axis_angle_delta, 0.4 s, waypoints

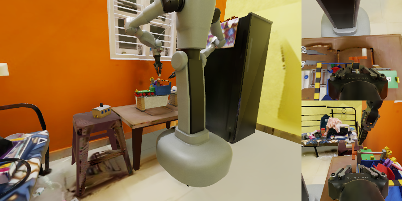R 286 -49 326, 4 91 -42, 100 -5 -1, 20. L 318 58 357, -27 3 -96, 5 100 2, 21. Camera -814 885 450, 81 -53 -25, -54 -84 1

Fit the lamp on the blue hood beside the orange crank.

right position: 0.0 0.1 -0.1; rotation: -0.97 -0.17 0.17 0.6; gripper: 2.0
left position: -0.2 0.0 -0.6; rotation: -0.38 -0.93 0.00 0.9; gripper: 0.0
